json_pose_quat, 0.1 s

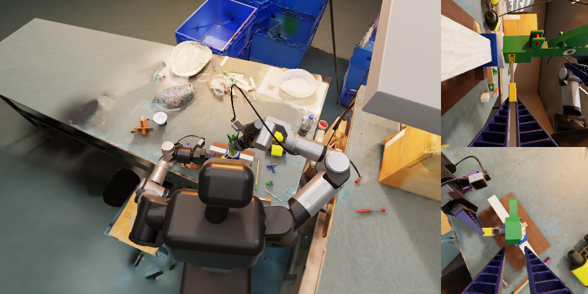R 416 -77 210, 35 36 -86, 71 -70 0, 30. L 377 8 95, -1 -100 0, 0 0 100, 10. Camera -172 -22 1221, 49 3 -87, 8 -100 1
{"right": {"position": [0.416, -0.077, 0.210], "rotation": [0.103, -0.891, -0.372, -0.240], "gripper": 0.030}, "left": {"position": [0.377, 0.008, 0.095], "rotation": [0.708, 0.706, -0.004, -0.002], "gripper": 0.010}}

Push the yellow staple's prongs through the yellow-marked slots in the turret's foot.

{"right": {"rotation": [0.102, -0.891, -0.372, -0.241], "gripper": 0.031}, "left": {"position": [0.378, 0.005, 0.094], "rotation": [0.708, 0.706, -0.003, -0.001], "gripper": 0.000}}
